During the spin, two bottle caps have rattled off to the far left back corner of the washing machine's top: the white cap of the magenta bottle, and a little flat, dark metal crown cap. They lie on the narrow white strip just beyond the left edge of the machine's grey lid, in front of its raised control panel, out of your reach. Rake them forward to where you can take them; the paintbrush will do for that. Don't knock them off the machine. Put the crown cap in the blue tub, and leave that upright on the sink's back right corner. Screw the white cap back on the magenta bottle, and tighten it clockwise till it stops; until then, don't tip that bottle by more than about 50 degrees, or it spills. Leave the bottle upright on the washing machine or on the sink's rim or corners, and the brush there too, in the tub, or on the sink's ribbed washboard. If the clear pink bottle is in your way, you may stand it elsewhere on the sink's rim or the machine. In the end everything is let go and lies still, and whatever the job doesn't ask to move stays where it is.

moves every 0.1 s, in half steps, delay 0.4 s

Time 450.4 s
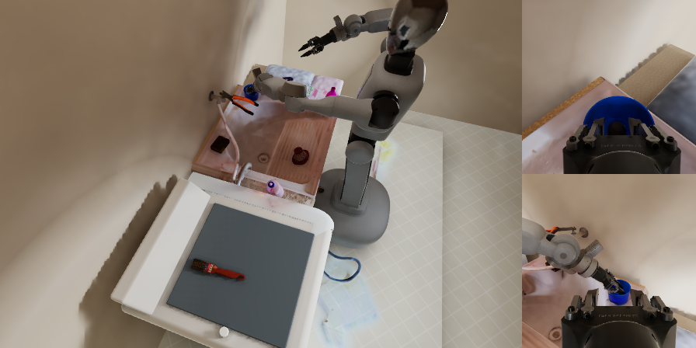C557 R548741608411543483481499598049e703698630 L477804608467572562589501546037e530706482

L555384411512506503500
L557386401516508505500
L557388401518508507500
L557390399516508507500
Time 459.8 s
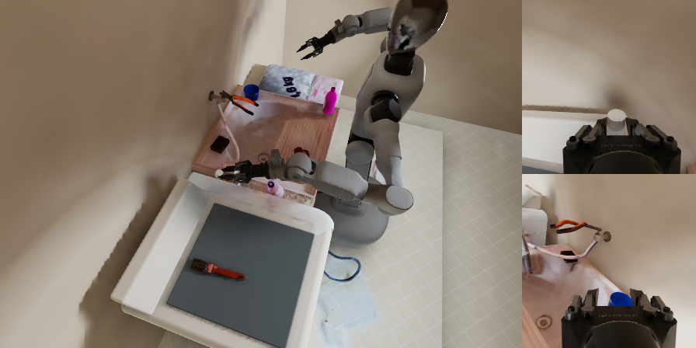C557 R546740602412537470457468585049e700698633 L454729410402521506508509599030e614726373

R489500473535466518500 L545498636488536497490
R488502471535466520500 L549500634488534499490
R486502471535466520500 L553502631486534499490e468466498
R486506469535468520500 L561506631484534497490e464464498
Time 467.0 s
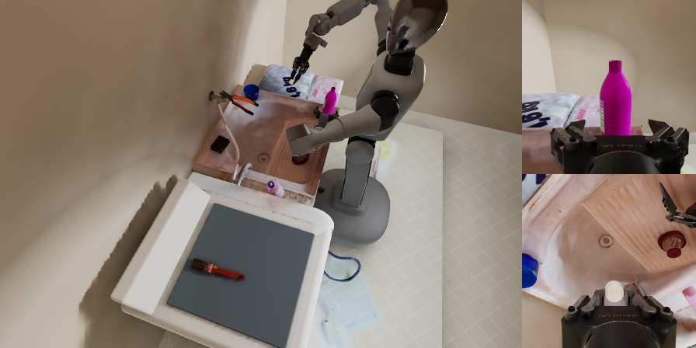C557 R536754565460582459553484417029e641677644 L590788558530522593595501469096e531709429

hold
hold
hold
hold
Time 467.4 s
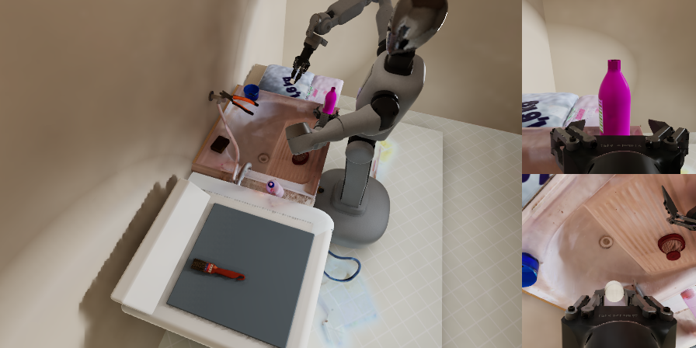C557 R537754566460582459554485417029e642674643 L590788557530522593595500469096e531709430

hold
hold
hold
L503502516
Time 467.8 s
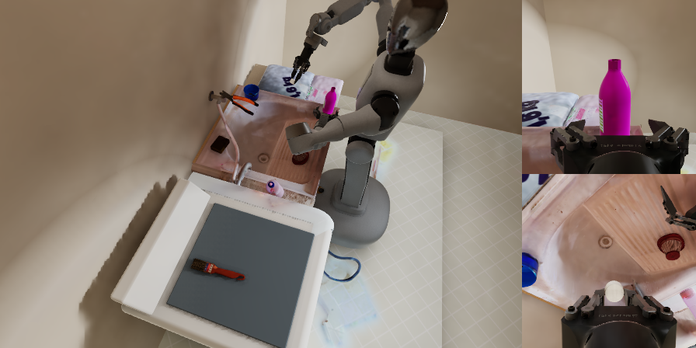C557 R537754566461582459554485417029e642674643 L590788557530522593595500469096e531710432

L508504532
L521510561500500500495
L529516585500500498495e478524611
L526512571500500498488e484510605
L516512545500502502490
L507506520500500502460
L502502506500500500464
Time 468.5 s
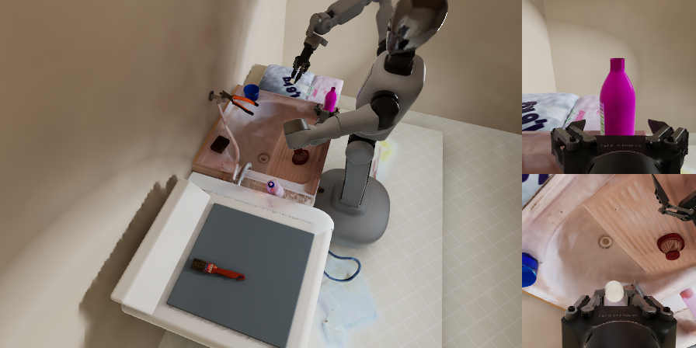C557 R537754566461582459554485417029e642674643 L593790567529523593595500470094e529712439

L502500500500500498475
L502500500500500500487
L502500500500500500487
L502500500500500500487
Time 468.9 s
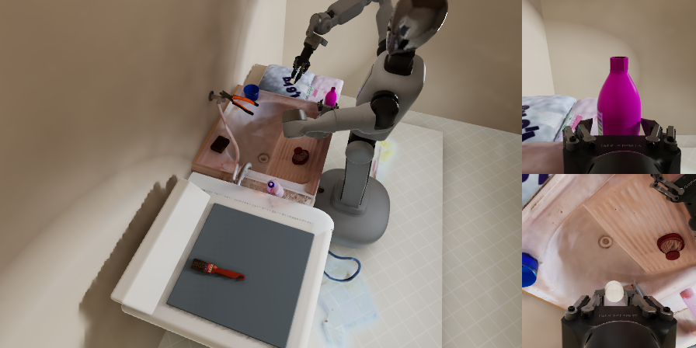C557 R537754566461582459554485417029e642674643 L595792575529523593595500470069e527713453

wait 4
L498490500
L494480498
Re499466486 L472464492498498502490
Re499456480 L453452488498496506490e499424480
R502500506 L423468480495494514490e504416472
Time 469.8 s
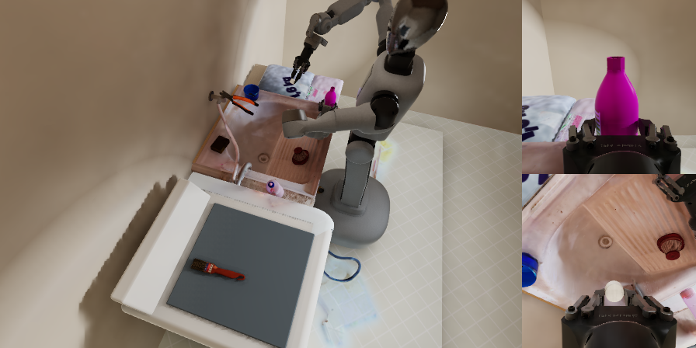C557 R537754566461582459554485417029e642673643 L595792575529523593595500470063e527712452

L404488473489492521490
Re499458478 L388500470487486523490
Re497444472 L390498470489488523490
R500500504 L390502468487488521490
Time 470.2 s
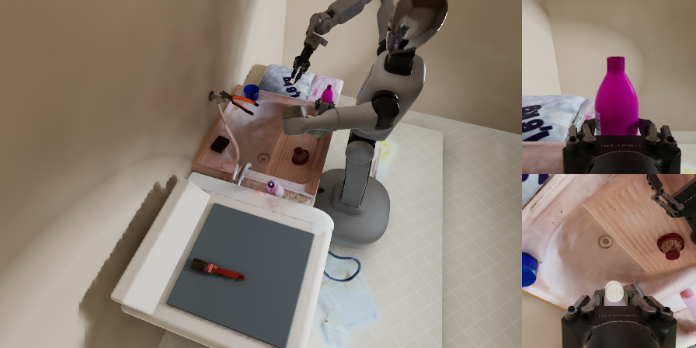C557 R537753566461582459554485418029e642668641 L586786572526528593596504472063e527702447

L384500470487488523490
Re497452472 L382500472487488523490
Re496442464 L384500470487486523490
R498504504 L384500470487486523490
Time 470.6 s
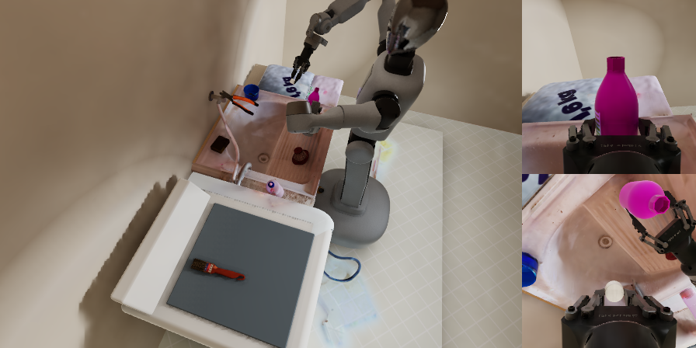C557 R537753566461582459554485418029e642664638 L566789566513540591597515479063e529691440

R496508498 L386498472489488523490
R491518490e474462471 L403496479491490521490e509484483
R487526487e464460466 L423496484493492516490e507490488
R487530491 L443492491497494510490
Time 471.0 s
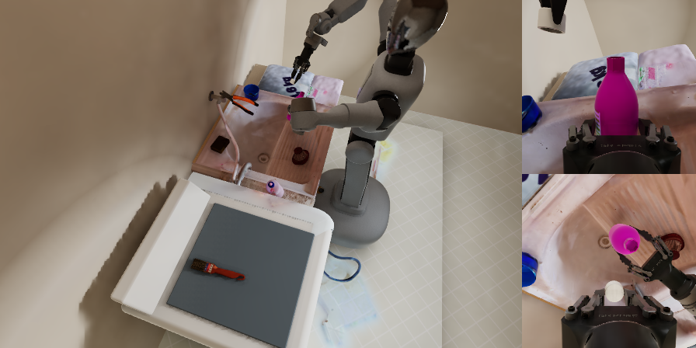C557 R537753566461582459555485418029e641659635 L543791559498551586595528486063e532682435

R487530491 L450490493497496510490
R492524492 L470492496498498506490
R492514494 L486490503
R494504500e487478481 L494490504
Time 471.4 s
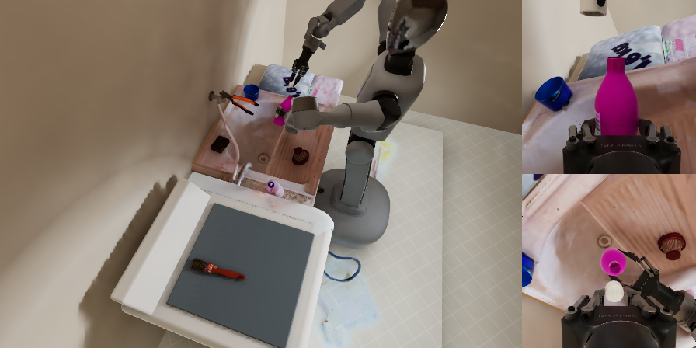C557 R535757563461582459555485418029e637656632 L526793554486556581592538489063e534679433

R496500502e493476480 L494490506
R496498504 L494490506
R496498504 L496490506
R496498504 L496492504
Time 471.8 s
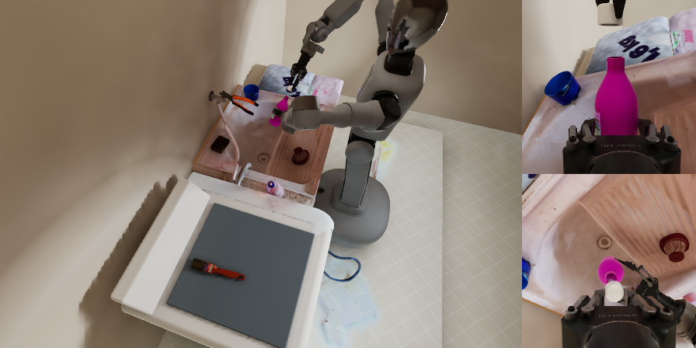C557 R534762561461582458555484418029e632656631 L521793552483558580591541490063e534678433

R496496504 L498494502
R498498504 L498496502
hold
hold
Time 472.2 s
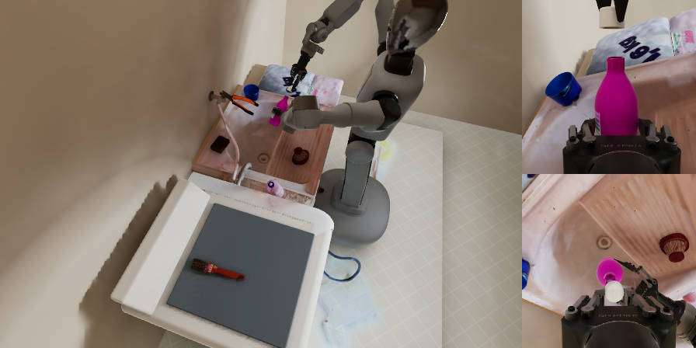C557 R533762562461582459555484418029e631654630 L521793553483557580591541490063e534678433

hold
hold
hold
R498510498502502500490
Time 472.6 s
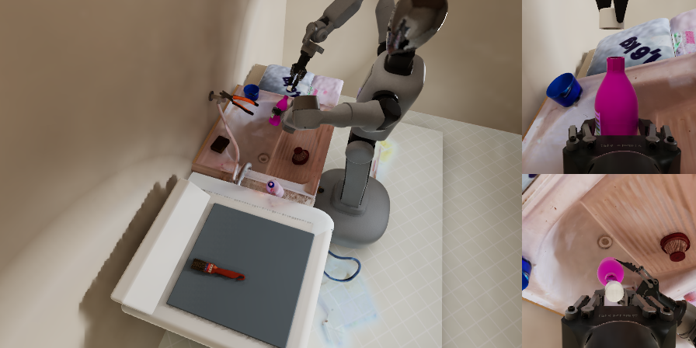C557 R533762562461582459554485418029e631653629 L521792553483557580591541490063e535678433

R496520496
R496534492
R493540490
R491536490
R491528488
R491520490
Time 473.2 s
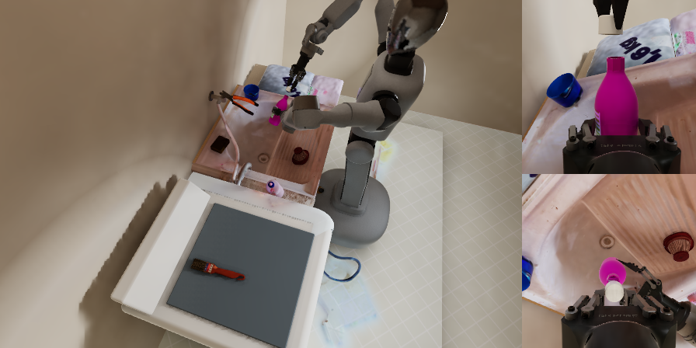C557 R532764562460582460553485417029e629653629 L521792553483557580591541490063e535678433

R493518490
R496512494
R500506498
hold
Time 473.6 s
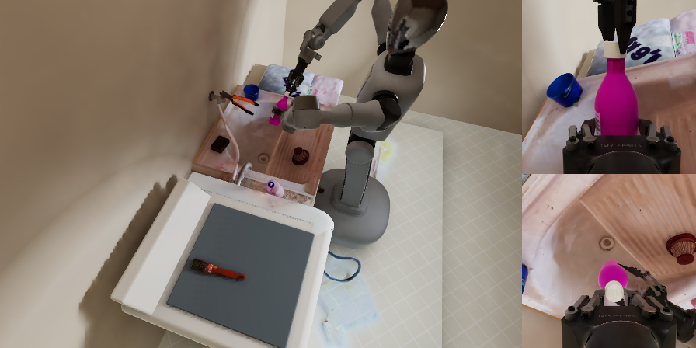C557 R530770560460582460554485417029e623655628 L521792553483557580591541490063e535678433

hold
hold
R500504498
R498504498
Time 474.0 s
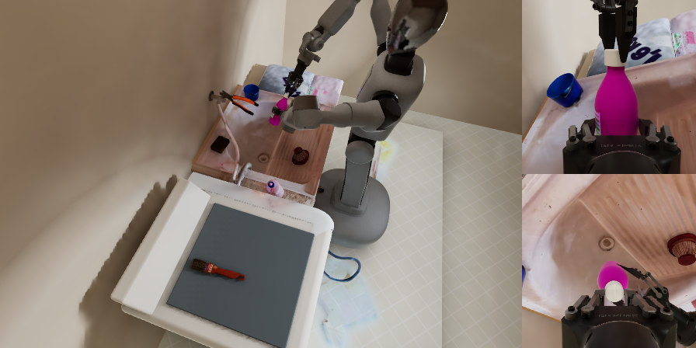C557 R530772559460582460554485417029e621656628 L521792553483557580591541490063e535678433

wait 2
R496512494
R496514494
R498510496491520490490
R500506498483540481490 L504496504
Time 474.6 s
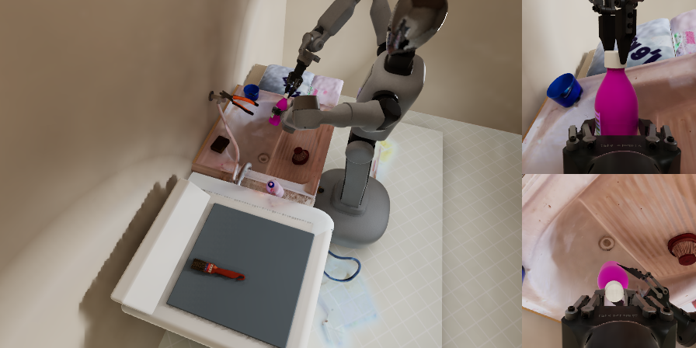C557 R529772559460582460554485417029e620656628 L521792553483557580591541490063e535678433

R502506498481544479490 L504496504
R502504498479544479490 L504496504
R500504500479544479490e501520514 L502496504
R500504500479546477490e501522516 L502498502
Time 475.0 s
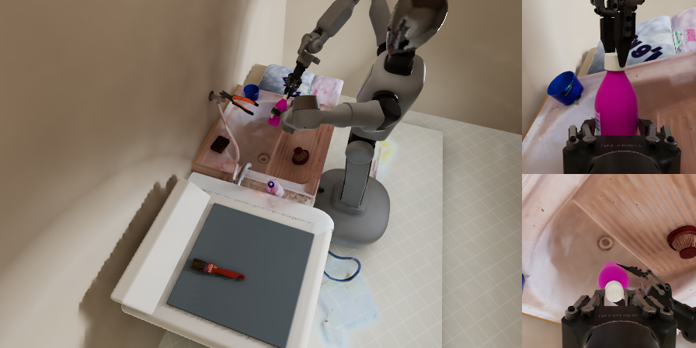C557 R528774558460582460539476411029e619657628 L520793552482557580591541490063e535678433

R500504500477546477490 L502498502
R500506500477544479490 L502498502
R500506500479544479490 L502498502
R502504502479546479490 L502498504
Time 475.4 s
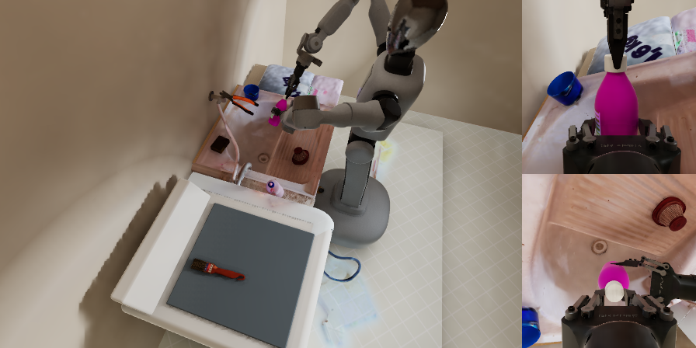C557 R528774558460583461507460408029e618659629 L520792553482557580591541490063e535678433

R504500504479546479490 L502496504
R504500504479546479490 L504496504
R502504502481544479490e505526518 L502498502
R500506500481544479490e503532520
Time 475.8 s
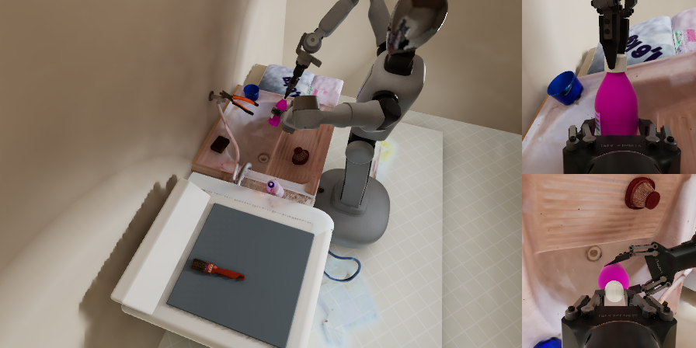C557 R528774558459582461469447421029e619662631 L520793552482557580591541491063e535678433

R500506500477546477490
R500506502477546477490
R500504502479546479490
R502504502479546479490
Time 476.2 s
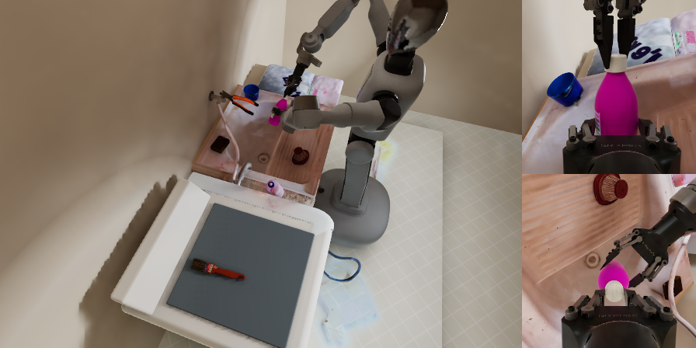C557 R528774559459583462434444450029e620665634 L520792553483557580591541490063e535678433

R500500500500500500490
R500500500500500500490
R502500502494514492490
R502498502498506498490
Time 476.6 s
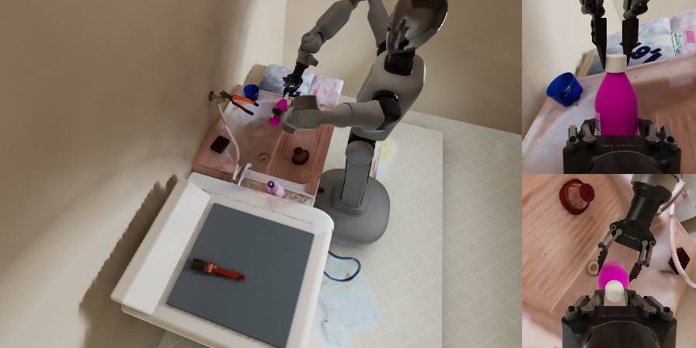C557 R529774559459583462416450481030e621669636 L521792553483557580591541490063e535678433

hold
hold
L498502498
hold
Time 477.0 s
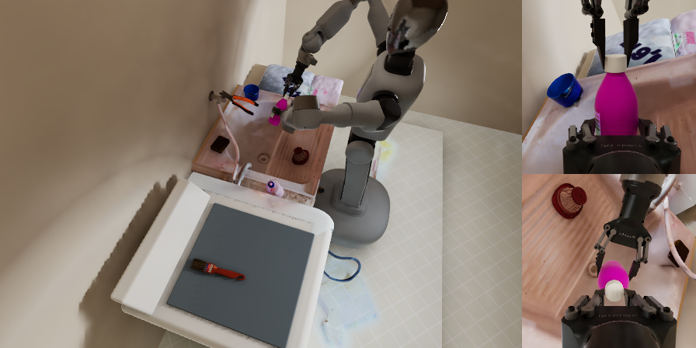C557 R529774559459583462414451486030e621669636 L521792553483557581591541490063e535678433

R504496502
R506490504
R504492504 L498504496
R502498502 L498508494
L498508492
L498508494
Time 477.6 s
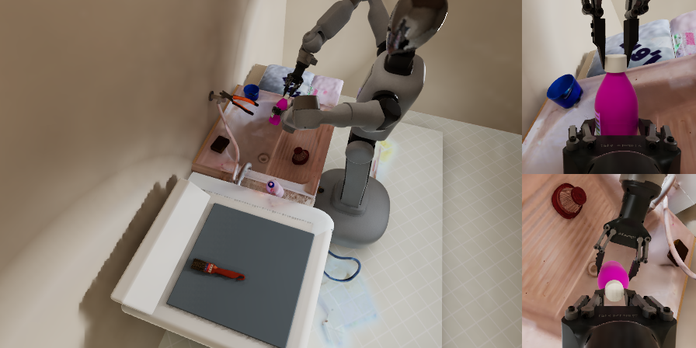C557 R529773559459583462414451486030e622669637 L521791554483556581591541490063e535678433

L496506494
L496506494
L498506494
L498506494
R502498500500500500517 L496506494
R500498500500500500517 L496506494
R500498500500500500513 L498504498
L506496506
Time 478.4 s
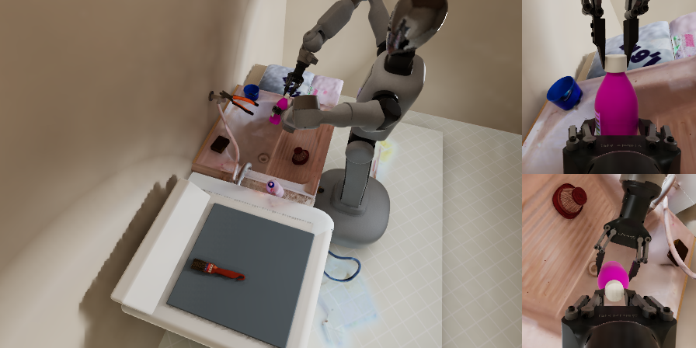C557 R529773560459583462414451486029e623669637 L521791554483556581590541490063e535678433

L506496506
L504496504
L504498504
R504490504
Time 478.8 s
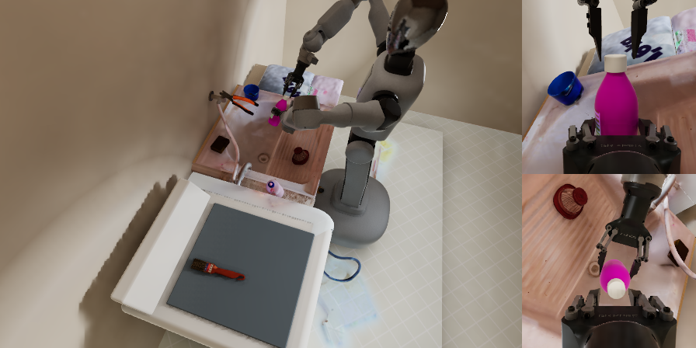C557 R530773560459583462414451486044e623669637 L520792552482557580591541491063e535678433

R509480510
R519458521
R530440532
R529426559 L518498505502502496490
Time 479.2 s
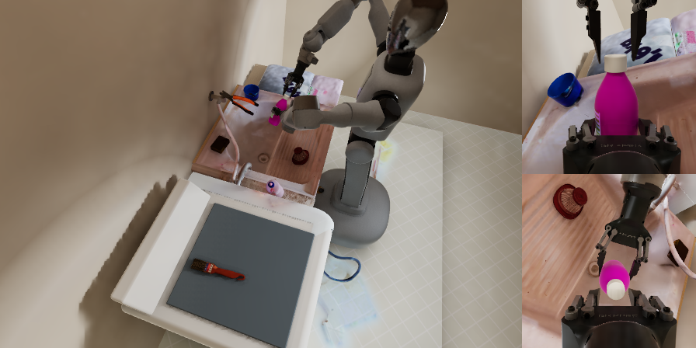C557 R530772560459583463414451486045e625669637 L520792553483557580591541490063e535678433

R530422578 L539496512506504494490
R518436583e587540525 L567496518509508487490
R510450576e567546522 L583496524509510485490
R507466550 L606492530513512481490
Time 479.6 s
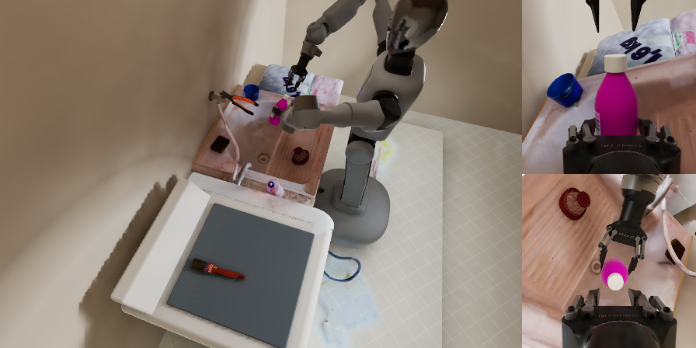C557 R535763566460584462413452486045e634668639 L521792553483557581591541490063e534678433

R502476534 L626490537515514477490
R501488516 L636492537515516473490
R496496506 L636490539517516473490
L634490539517514475490
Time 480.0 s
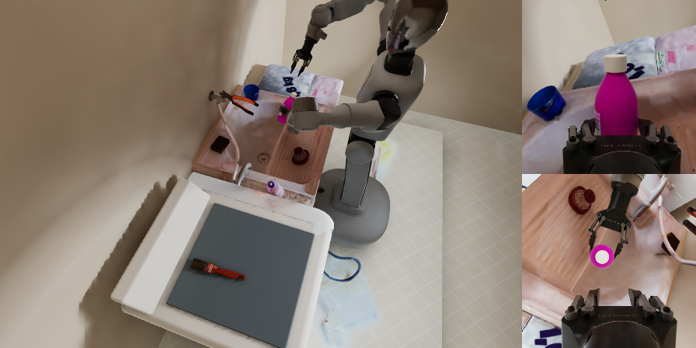C557 R540751582460583462413452486045e650674643 L538790559494551586594532487063e533682434

L634492537517514475490
L634490537517516475490
L630492535515516477490
L602514527509510483490
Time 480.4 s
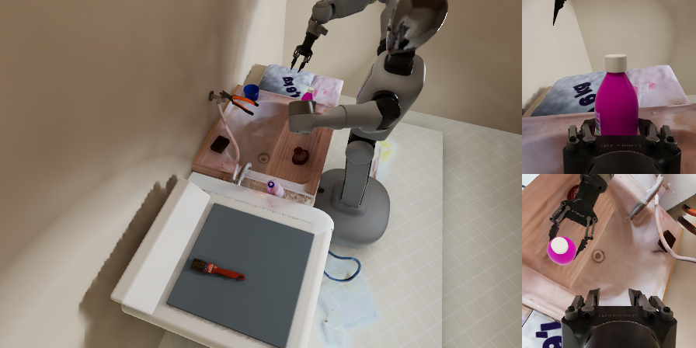C557 R540750584459583462414451487045e653675644 L562788566510541591596518481063e530690439

L571538516505506490490
L532540508
L510528503e500510536
L498512500e500492528
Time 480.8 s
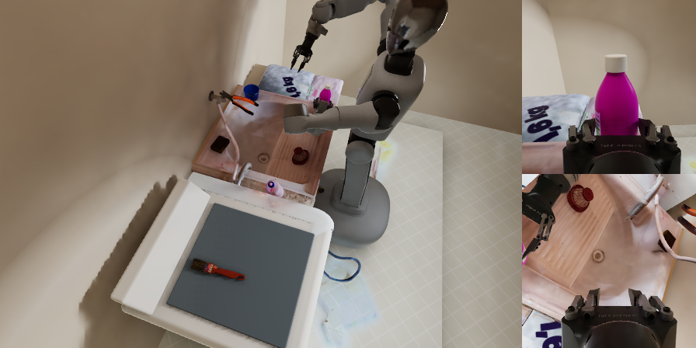C557 R540750584459583462414451486045e653675644 L589786573526528593596505472063e527702449

L500510496
L500510496
L500510496
L500510496
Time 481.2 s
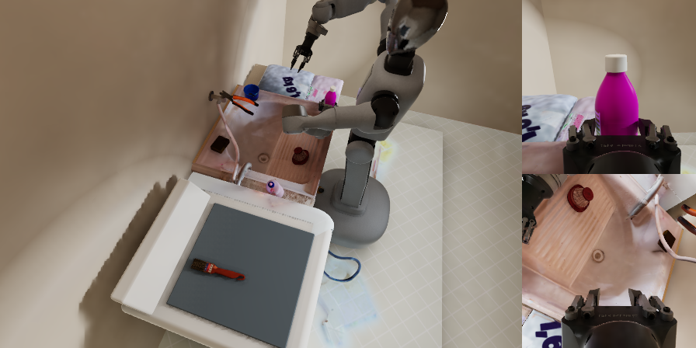C557 R540750584459583462414451486045e653675644 L595792575528524593596502471063e527710456

L500510496
L500510496
L500510496
L500508496498500502529
L498508496498500502529
L500508496498500500523
L500504498498500500507
hold
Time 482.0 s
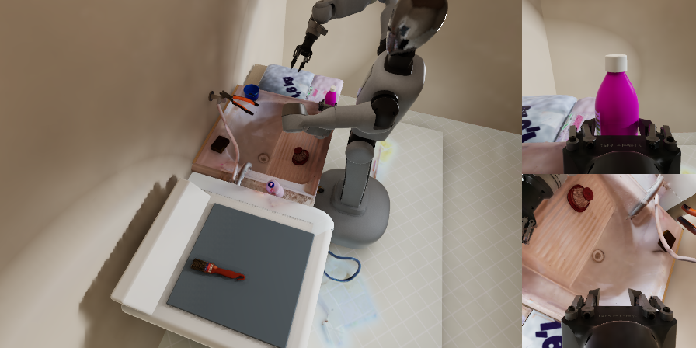C557 R540750584459583462414451486045e653675644 L595792575528524593596502470066e526710457

hold
hold
L497496490
L495494478
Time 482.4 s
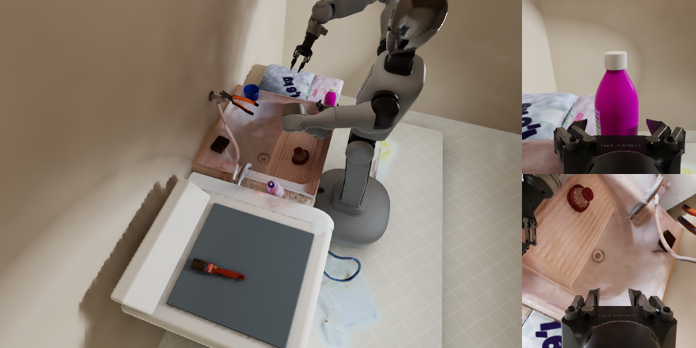C557 R540750584459583462414451486045e653675644 L595793575528525593596502471091e526710457

L483484453
L476476435
L466458422
L459442416
L458436432
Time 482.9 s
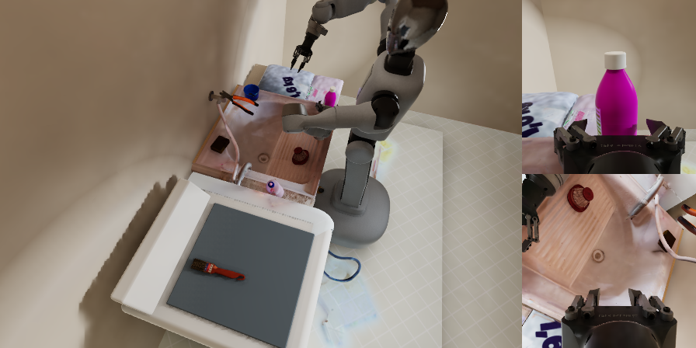C557 R540750584459583462414451486045e653675644 L594792571528526593595503470091e527707453

L463440448e546460381
L476456467e541490400
L483470483
L496484494
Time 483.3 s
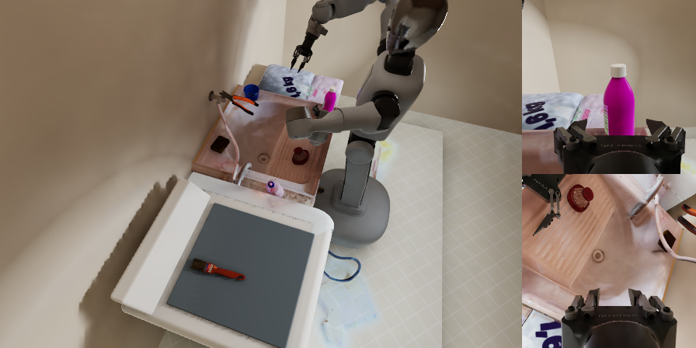C557 R540750584459583462414451486045e653675644 L586783556528526592595503470091e530695435

L498496498
hold
hold
hold
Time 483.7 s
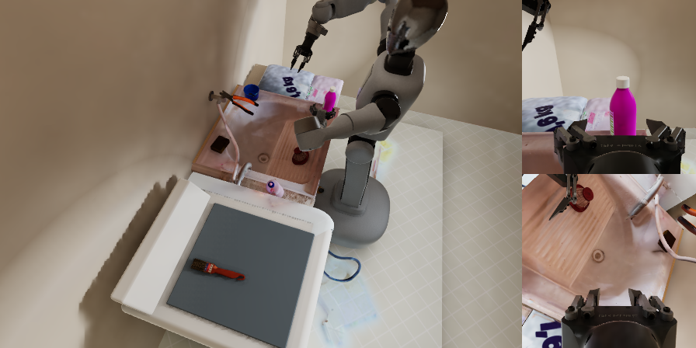C557 R540750584459583462414451486045e653675644 L582775549528526592595503470091e537690420

hold
hold
hold
hold
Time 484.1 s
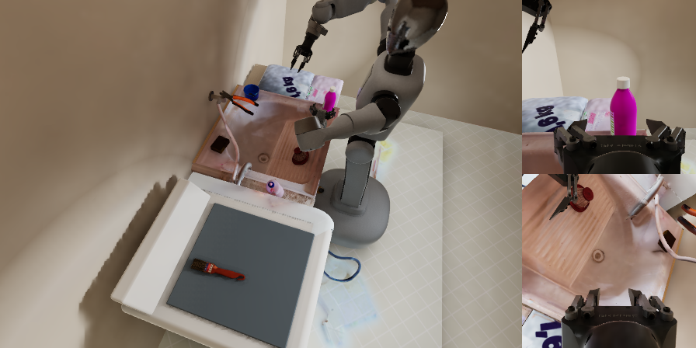C557 R540750584459583462414451486045e653675644 L582775549528526593596502470091e537690419

hold
hold
hold
hold
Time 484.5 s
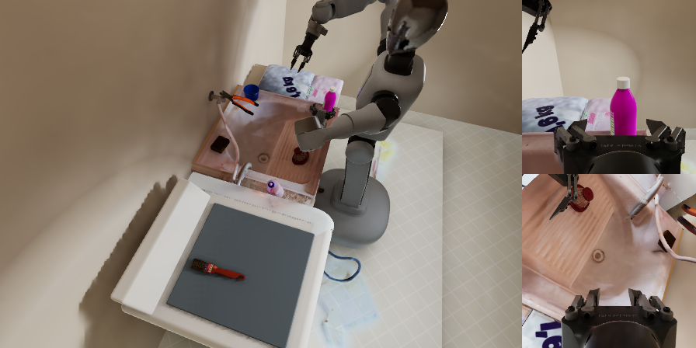C557 R540750584459583462414451486045e653675644 L582775549528526593596502471091e537690419

hold
hold
hold
hold
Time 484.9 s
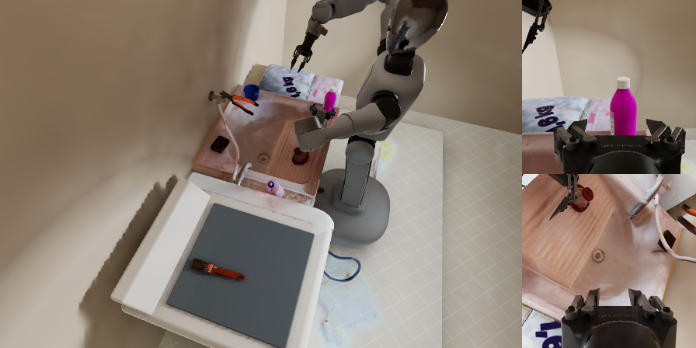C557 R540750584459583462414451486045e653675644 L582775549528526593596502471091e537690419

done
